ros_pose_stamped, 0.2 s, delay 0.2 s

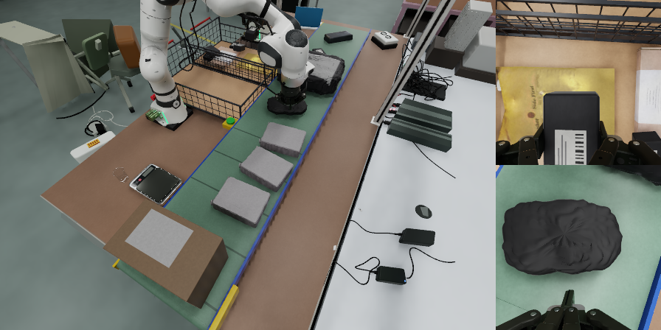R 607 -336 216, 0 31 -95, 89 43 14, 0. L 116 152 246, 2 -14 -99, -99 -12 0, 60. Camera 879 -1129 872, -32 51 -80, 85 52 -1
right_pose: {position: {x: 0.6070, y: -0.3361, z: 0.2163}, orientation: {x: -0.517, y: -0.842, z: -0.131, w: 0.083}}
right_gripper: {position: 0.0000}
left_pose: {position: {x: 0.1162, y: 0.1520, z: 0.2457}, orientation: {x: 0.745, y: -0.663, z: 0.053, w: 0.045}}
left_gripper: {position: 0.0595}

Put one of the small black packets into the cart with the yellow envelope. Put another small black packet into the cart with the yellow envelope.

right_pose: {position: {x: 0.6070, y: -0.3360, z: 0.2164}, orientation: {x: -0.517, y: -0.841, z: -0.131, w: 0.083}}
left_pose: {position: {x: -0.0024, y: 0.1622, z: 0.2311}, orientation: {x: 0.729, y: -0.682, z: 0.051, w: 0.041}}
left_gripper: {position: 0.0194}
